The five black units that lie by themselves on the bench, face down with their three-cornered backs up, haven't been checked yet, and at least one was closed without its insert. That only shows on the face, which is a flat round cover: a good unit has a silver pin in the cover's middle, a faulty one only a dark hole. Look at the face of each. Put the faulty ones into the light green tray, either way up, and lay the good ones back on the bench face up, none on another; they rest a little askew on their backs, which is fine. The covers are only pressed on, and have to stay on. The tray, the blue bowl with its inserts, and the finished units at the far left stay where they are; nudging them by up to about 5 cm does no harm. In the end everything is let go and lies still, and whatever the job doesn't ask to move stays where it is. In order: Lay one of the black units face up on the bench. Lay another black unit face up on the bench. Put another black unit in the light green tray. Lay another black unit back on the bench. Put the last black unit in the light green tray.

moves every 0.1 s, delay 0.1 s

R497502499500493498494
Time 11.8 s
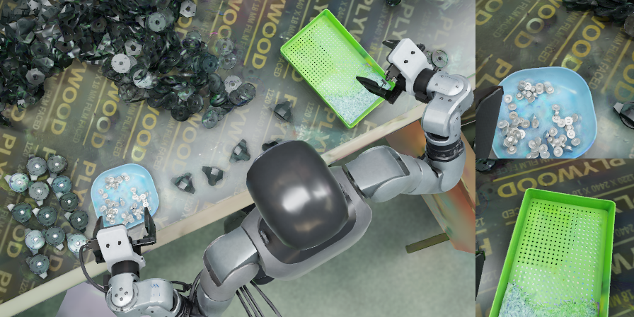C586 R571749310437559550562499579082e603743256 L451749238485554583598497520082e486749187

R494505498501486496494
R486513495501476492500
R479519492502469490500e509486501
R472527489502464488500e510483505
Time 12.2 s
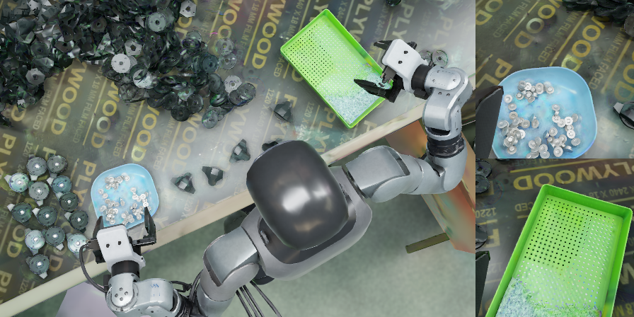C586 R568752309432564535541495591077e604741257 L451749238485554583598497520082e486749187

R466530487502461489500
R462533486502460489500
R463536485502460488500
R465539485502461487500e497485537
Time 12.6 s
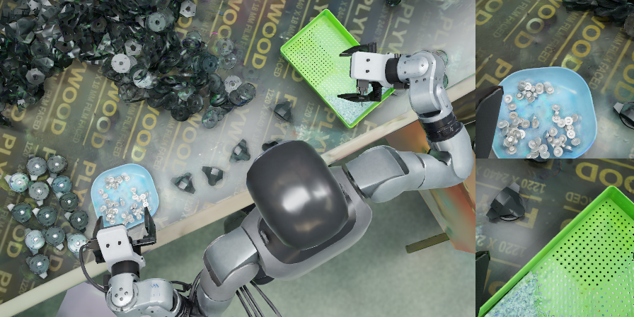C586 R556763305431573503494490599077e605737264 L451749238485554583598497520082e486749187

R465541484502461487500e491485542
R466543482501461487500
R466545481501462488500
R473545481500464487500
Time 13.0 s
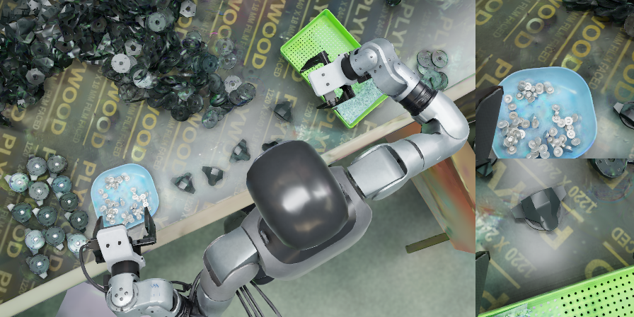C586 R542776301447582477448490585077e599735278 L451749238485554583598497520082e486749187

R479544481500467486500e465510531
R488536484501474489500e472505523
R494529487501479491500
R497516492500488496500
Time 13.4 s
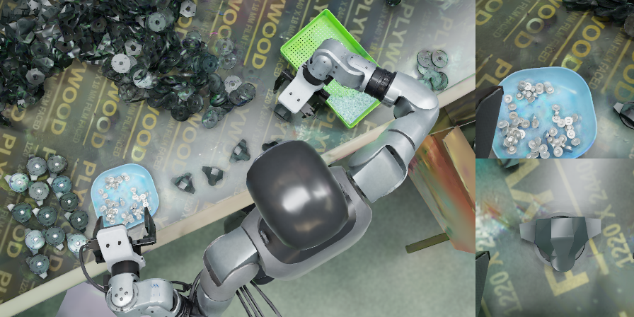C586 R536789295469587462422499562077e589738287 L451749238485554583598497520082e486749187

R498505499501495498500
R500499502
R497497503
R497496503
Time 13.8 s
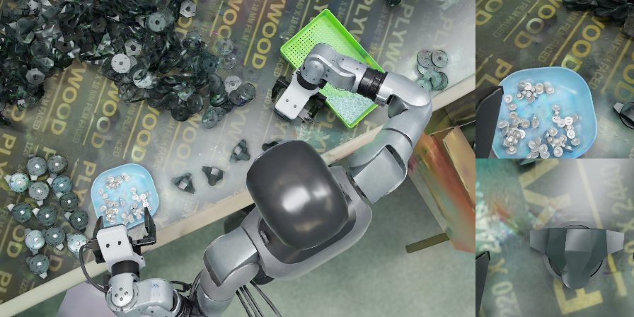C586 R537791294472587460419502559077e587739288 L451749238485554583598497520082e486749187

R497496503
R497497502
R498498502
R499498502
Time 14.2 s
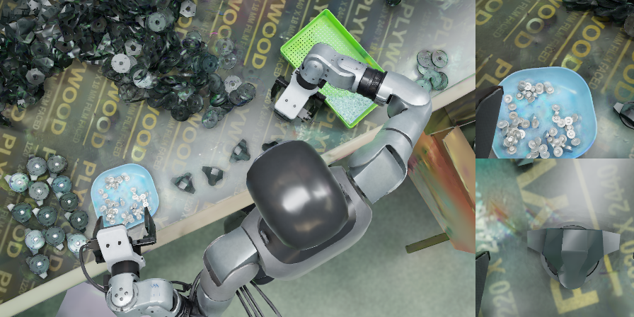C586 R536791294472588461419501558077e587739288 L451749238485554583598497520082e486749187

R499499502
hold
hold
hold
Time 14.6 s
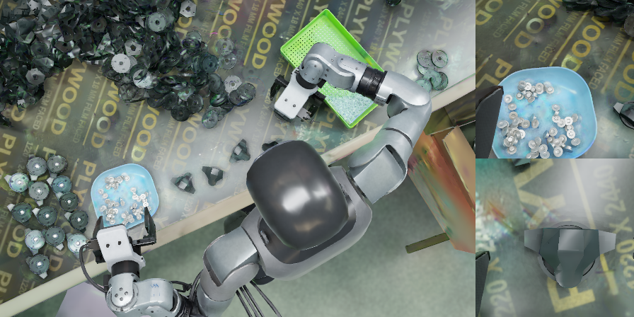C586 R536790295472588461419500558077e587740288 L451749238485554583598497520082e486749187

hold
R498506500
R495513500500501500500
R494518499500502500500
R495520498
R496516497e495501502 Le503494493
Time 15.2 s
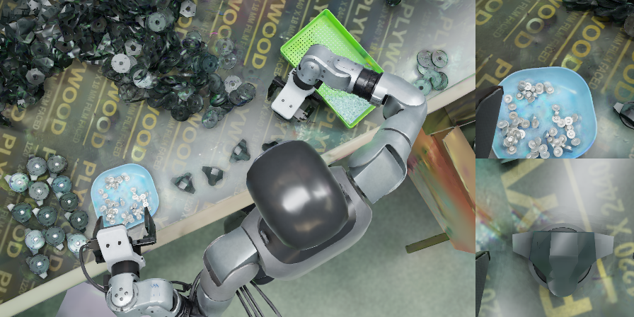C586 R534795295471588462420500560077e585741288 L451749238485554583598497520082e486749186

R497513496e496499503 Le504492491
R499509495
R499506493 L500497502
R498503494498501501474
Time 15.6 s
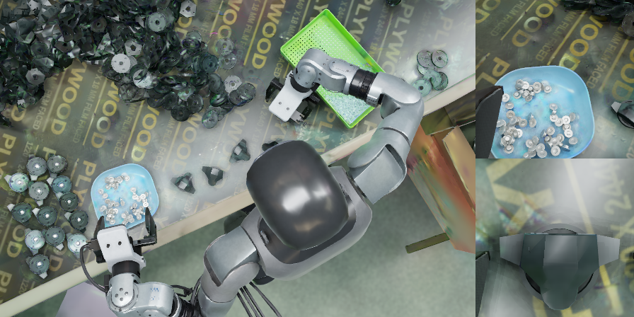C586 R533798295472589463420499560077e584742289 L451749238486554583598496519082e487748185

R498502495498501500474
R499502495498500500486 Le504493493
R500502495498500500491 Le503494493
R500502495498500500491
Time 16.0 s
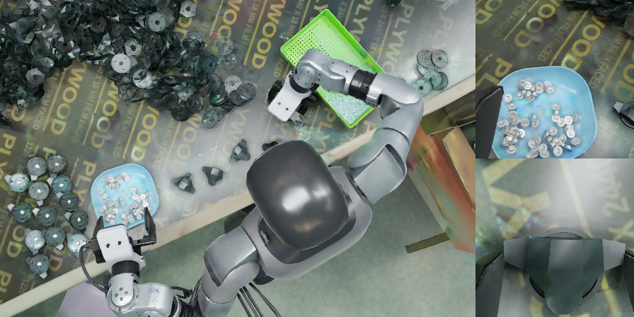C586 R533798295471588463420499560060e584742289 L451749238486555583598496519082e487747184

R500502496498500500491
R498489495
R497477495
R490465493489505501490
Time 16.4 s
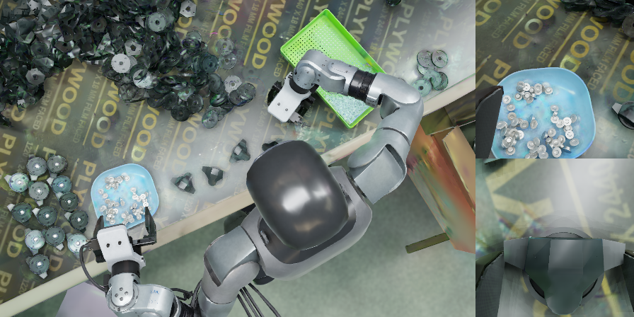C586 R533796293472588461420501560060e583741290 L451749238486554583598496519082e487746183

R484460495479512501490
R480461494470517502490e489491512
R480465493467519501490e488492511 Le503495495
R481470492465519501490 Le503495495
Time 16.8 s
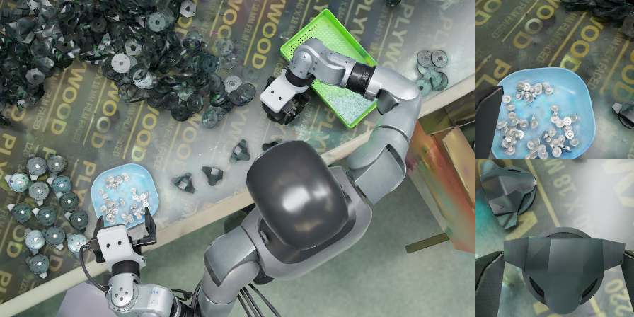C586 R527784290463573443431519569060e581740292 L451749238485554583598497520082e487746183

R481473491464519501490
R479473493465519502490 L504500505505506500478
R478472495466519502490 L509502507508512500478
R478474496467519502490e492502502 L523507518514522500488
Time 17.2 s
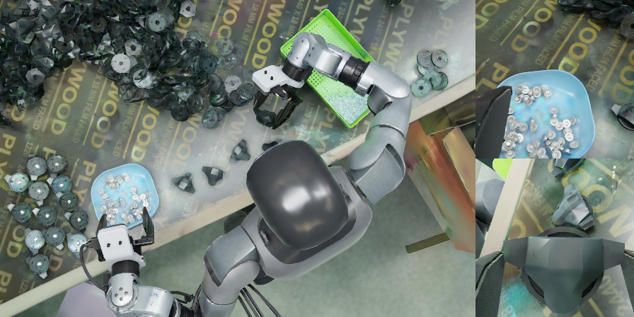C586 R520776285448544427447551568060e577741292 L453749239491550586599495513062e489747183

R478475496466519501490e494502500 L533510527518527501500
R478477496466519501490 L545512538522532501500
R478478495466519501490 L551513543523535501500e510517514
R478478496466519502490 L557514546523536501500e504516517
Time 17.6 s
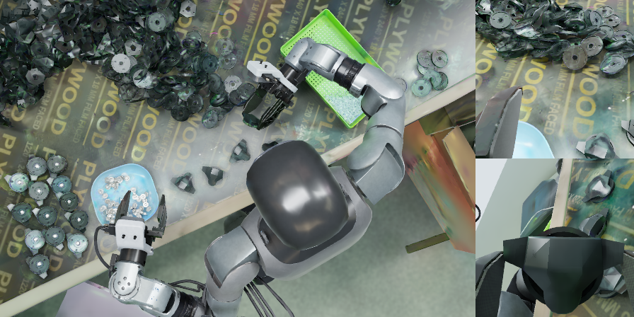C586 R512769282431514429461576552060e575744291 L466752251523527593597498476061e493754188

R478478497466519502490 L560513547523536500500
R479479498466519502490 L558511545523533500500
R479479498466518502490 L555511541520531500500
R480480498469517503490 L544509531515524500500e490510525
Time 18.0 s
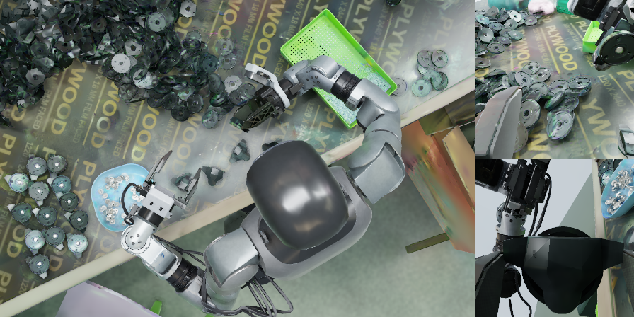C586 R504763279416487447471593524060e575751284 L485756267559503580580510441061e492760197

R482481498472516503490 L535506523511519499500e488504518
R486485500478512502490 L521503512507511498500
R489487500483509502490 L511497507505505497500
R494491501491505502490 L505496502503501497500e495497496
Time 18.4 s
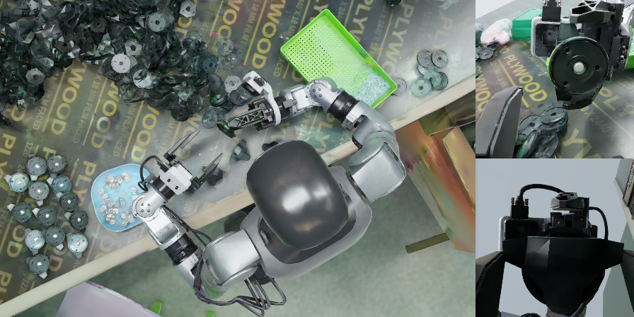C586 R498759278409474468472596500060e575756276 L493759272572499569568516429061e490762203

R498493500496502502490 L503494501503500498500e495497495
R499495501 L503494501503500497500
R499495499 L502494501503499497500
R500496499 L501496500
